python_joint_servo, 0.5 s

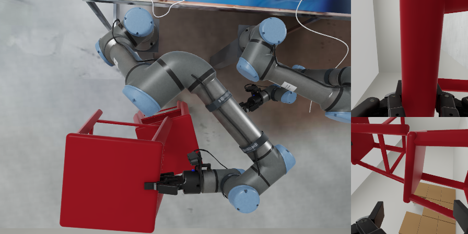R joints -206 -164 -117 -104 39 -79, -368 -260 -122, -46 85 27, 1 31 -95, 88. L joints 132 -127 -46 -190 40 -89, -573 214 470, -4 100 3, 0 3 -100, 38. Camera -291 192 1218, -9 -8 -99, 5 -100 7
right.servo_j([-3.589, -2.870, -2.042, -1.816, 0.685, -1.387])
right.gripper.move(0.088)
left.servo_j([2.306, -2.212, -0.798, -3.320, 0.702, -1.560])
left.gripper.move(0.038)

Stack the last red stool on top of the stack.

left.servo_j([2.666, -2.214, -0.803, -3.337, 0.692, -1.545])
left.gripper.move(0.000)
